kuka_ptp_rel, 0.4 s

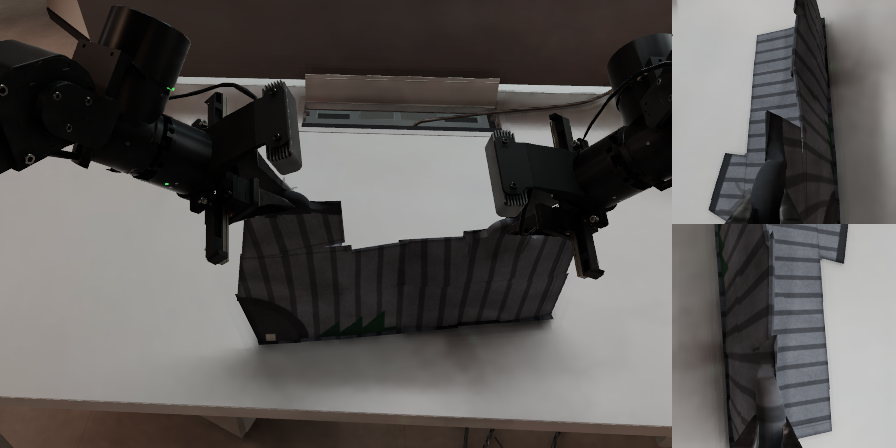R joints 3 104 101 -66 -30 -89, 406 -196 189, 25 50 -83, 95 4 31, 11. L joints -24 95 91 -43 26 54, 373 45 239, 33 -68 -65, -94 -15 -32, 11. Camera -33 -36 608, 71 5 -70, 7 -100 0

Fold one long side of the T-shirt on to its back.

R: PTP_REL {A1 -0.74, A2 -10.50, A3 -14.33, A4 3.45, A5 -0.27, A6 -0.77}
R: GRIP(0.0)
L: PTP_REL {A1 -7.06, A2 -11.30, A3 -14.21, A4 5.10, A5 -4.99, A6 -5.37}
L: GRIP(0.0)
